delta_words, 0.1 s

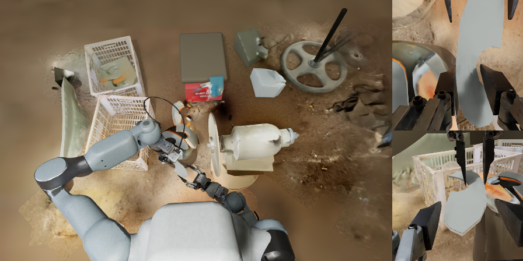R -67 1165 224, -83 17 53, 54 0 84, 62. L -112 1157 270, 26 95 -18, -56 0 -83, 27. Camera 1442, 0 94 35, 100 0 0

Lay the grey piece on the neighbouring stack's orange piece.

R left 3 ccw 1 close 12 L right 0 close 27
